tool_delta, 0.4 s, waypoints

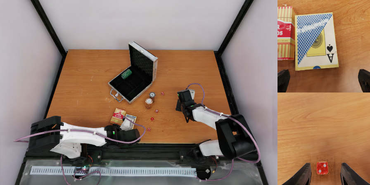R 267 916 475, 17 79 59, 97 -1 -25, 36. L -68 907 310, 19 81 56, 94 1 -33, 88. Camera 952, -1 85 52, 100 1 0

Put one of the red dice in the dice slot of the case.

R497496512504502498501 L512474500507506492501
